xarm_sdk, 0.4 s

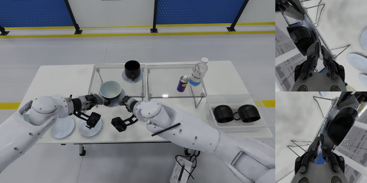R 514 110 186, 60 56 -58, 34 48 81, 6. L 520 223 188, 51 -63 -58, -27 53 -81, 6. Camera 157 31 780, 57 1 -82, -1 -100 -2
right.set_servo_cartesian([513.7, 109.7, 185.7, 125.7, 5.8, 137.2])
right.set_gripper_position(42)
left.set_servo_cartesian([519.8, 222.7, 188.1, -125.9, 5.8, -144.9])
left.set_gripper_position(40)

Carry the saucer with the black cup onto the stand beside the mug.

right.set_servo_cartesian([552.6, 143.3, 191.6, 125.4, 6.2, 138.3])
right.set_gripper_position(0)
left.set_servo_cartesian([556.0, 251.5, 192.0, -125.1, 6.2, -143.6])
left.set_gripper_position(0)
